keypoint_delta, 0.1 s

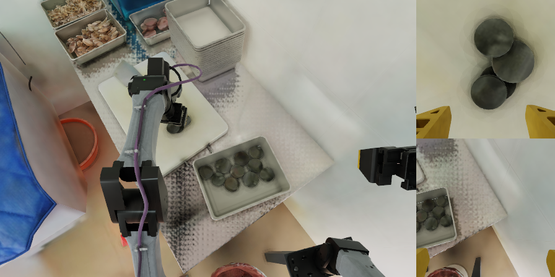R 336 392 163, -1 76 65, 100 -5 7, 93. L -122 656 393, 4 96 26, 99 1 -17, 57. Camera 750, 0 90 44, 100 0 0

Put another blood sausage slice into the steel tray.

R500500500500500500500501499 L501530506503503484495504487
